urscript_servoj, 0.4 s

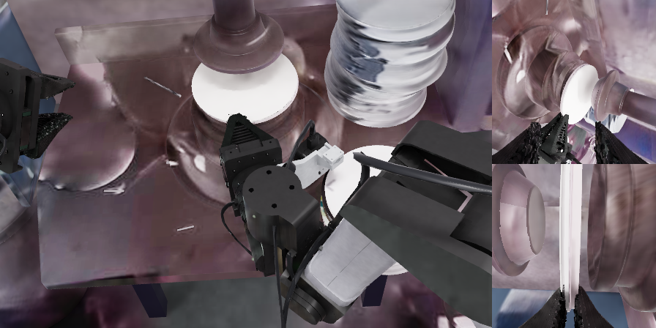R joints 53 115 41 75 34 90, 360 88 140, 95 31 1, 1 0 -100, 8. L joints 28 64 63 -50 41 -52, 297 261 254, 72 -36 -59, 53 -25 81, 38. Camera -118 1 705, 59 10 -80, 6 -99 -8
servoj([0.9285, 2.0117, 0.7213, 1.3012, 0.6020, 1.5675]) # right
rq_move(233) # right
servoj([0.4845, 1.1191, 1.0996, -0.8679, 0.7210, -0.9108]) # left
rq_move(153) # left

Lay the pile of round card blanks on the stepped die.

servoj([0.9292, 2.0273, 0.7280, 1.3159, 0.6076, 1.5636]) # right
rq_move(255) # right
